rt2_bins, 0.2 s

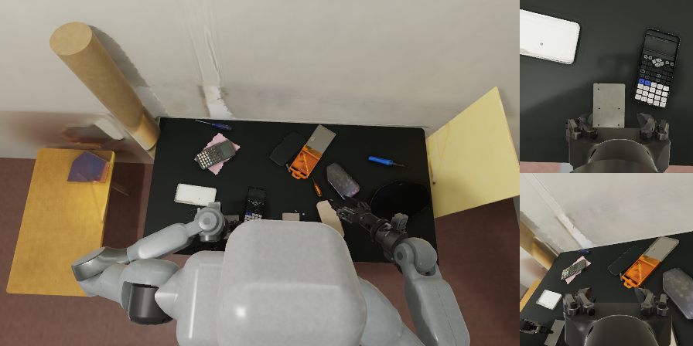R 297 -269 249, 61 55 -57, 31 -83 -46, 77. L 206 108 49, 10 -13 -99, 10 -98 14, 79. Camera 63 -2 1274, 29 0 -96, 4 -100 1

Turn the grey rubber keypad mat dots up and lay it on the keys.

0 128 128 128 128 128 128 36 128 129 123 135 130 128 29
